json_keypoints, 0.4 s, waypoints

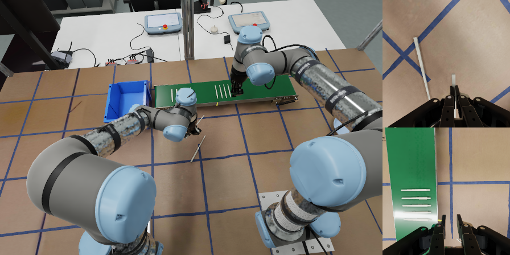R 563 -191 202, 0 0 -100, -100 0 0, 22. L 440 38 65, -1 1 -100, 66 75 0, 5. Camera 9 54 946, 46 -3 -89, -10 -100 -2
{"right": {"points": [562.7, -191.4, 321.5, 584.1, -191.2, 201.6, 541.7, -191.4, 201.5]}, "left": {"points": [441.0, 37.5, 184.9, 448.4, 47.8, 64.9, 431.8, 28.8, 64.9]}}

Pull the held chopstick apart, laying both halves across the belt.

{"right": {"points": [562.7, -191.4, 321.5, 584.0, -191.2, 201.5, 541.7, -191.4, 201.5]}, "left": {"points": [505.2, -30.4, 248.2, 514.2, -26.1, 128.2, 495.7, -33.9, 128.2]}}
